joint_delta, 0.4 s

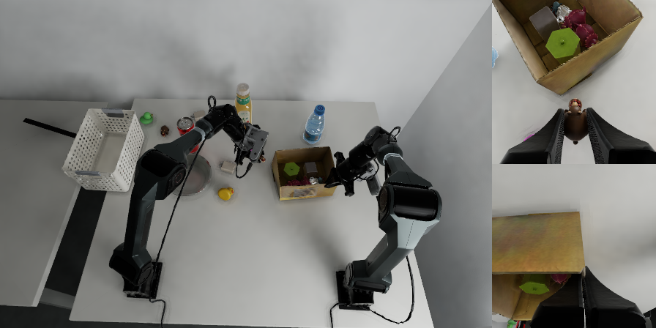R joints -8 101 -65 28 68 63, 287 -244 92, -7 42 -90, -99 -12 3, 3. L joints -28 127 -105 -33 65 99, 386 -16 88, -6 -51 -86, -91 38 -16, 28. Camera -167 -8 939, 52 3 -85, 5 -100 -1

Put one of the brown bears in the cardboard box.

R499500500501507501497 L463482430495491444472
